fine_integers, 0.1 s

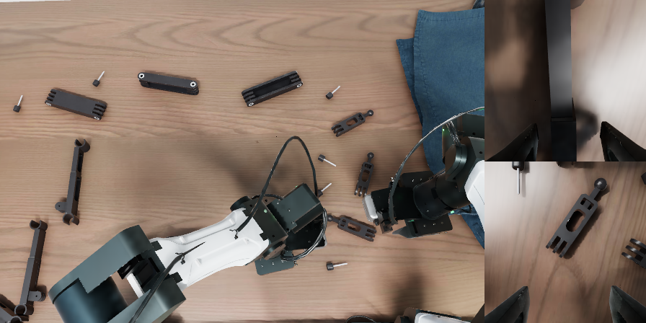R 211 -235 95, -5 34 -94, 98 18 1, 52. L 172 -26 18, 2 -16 -99, -98 -19 1, 43. Camera 30 19 907, 34 1 -94, -2 -100 -2
21113,-23550,9492,-18289,-22019,-3322,5215,17179,-2647,1775,23350,-19319,1787,4321

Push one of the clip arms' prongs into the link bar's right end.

21117,-23563,9468,-18264,-22037,-3309,5222,17540,-3050,2730,23298,-19296,2154,4378
